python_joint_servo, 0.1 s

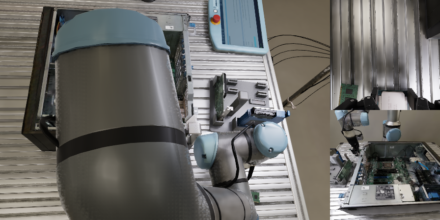R joints 6 -88 144 -144 -90 9, 166 -306 17, -1 5 -100, 100 -6 -2, 52. Camera 11 -16 865, 38 -13 -91, -6 -99 12
arm.servo_j([0.103, -1.528, 2.517, -2.520, -1.573, 0.162])
arm.gripper.move(0.052)

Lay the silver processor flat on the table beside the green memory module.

arm.servo_j([0.101, -1.523, 2.518, -2.526, -1.573, 0.160])
arm.gripper.move(0.012)
